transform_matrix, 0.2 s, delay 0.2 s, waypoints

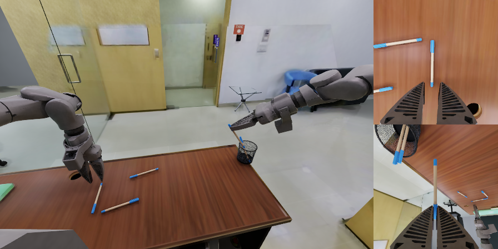R 338 -186 240, 32 70 -63, -92 40 -2, 7. L 202 410 62, 1 0 -100, -22 98 0, 35. Base. Camera -237 23 589, 86 0 -50, 0 -100 0
right matrix: -0.236 -0.916 0.324 0.338 -0.588 0.400 0.703 -0.186 -0.773 -0.025 -0.633 0.240; gripper: 0.007
left matrix: -0.975 -0.222 0.005 0.202 -0.222 0.975 0.002 0.410 -0.006 0.001 -1.000 0.062; gripper: 0.035
base: 0.000 0.000 0.000

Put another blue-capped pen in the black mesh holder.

right matrix: -0.248 -0.854 0.457 0.365 -0.467 0.519 0.716 -0.222 -0.849 -0.036 -0.527 0.257; gripper: 0.003
left matrix: -0.973 -0.229 0.003 0.202 -0.229 0.973 0.003 0.410 -0.003 0.002 -1.000 0.061; gripper: 0.036
base: 0.000 0.000 -0.001
